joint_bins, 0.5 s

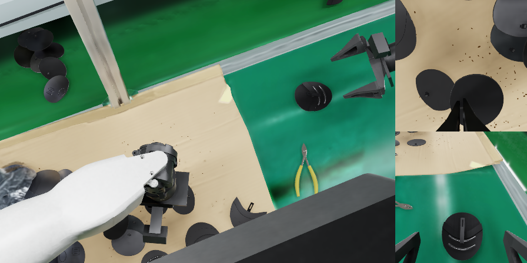R joints -37 -79 77 81 -54 30 59, 440 -432 93, 15 87 -46, 98 -18 0, 88. L joints 52 38 -92 -114 -43 -36 80, 345 25 56, -4 3 -100, 45 89 0, 4. Camera 150 30 989, 31 -13 -94, -38 -92 0

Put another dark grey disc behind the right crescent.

128 128 128 128 128 128 128 250 128 95 128 144 129 136 138 0
